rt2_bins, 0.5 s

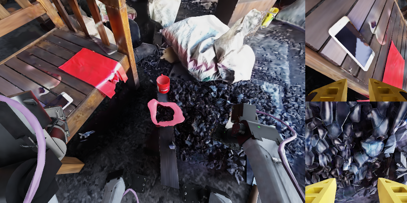R 251 -233 126, 16 -8 -98, -39 -92 1, 42. L 166 350 403, 42 73 -53, 72 9 69, 20. Camera 102 21 700, 45 14 -88, 16 -98 -7

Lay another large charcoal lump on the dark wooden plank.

0 142 89 125 128 129 79 139 128 128 128 128 128 128 200
